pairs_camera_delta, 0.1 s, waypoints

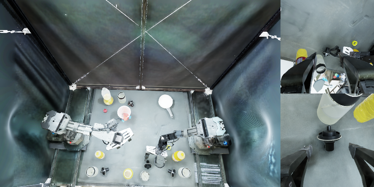R 70 466 1102, -38 84 38, -92 -33 -19, 67. L -85 282 938, 19 33 93, 84 -54 2, 41. Camera 1250, 2 -44 -90

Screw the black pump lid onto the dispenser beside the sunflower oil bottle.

R: position x=-1 y=+2 z=-1 rotation rx=-0.7 ry=+0.0 rz=+0.7 grip=+1 | L: position x=+2 y=+1 z=+8 rotation rx=+0.6 ry=-1.0 rz=+0.2 grip=-1
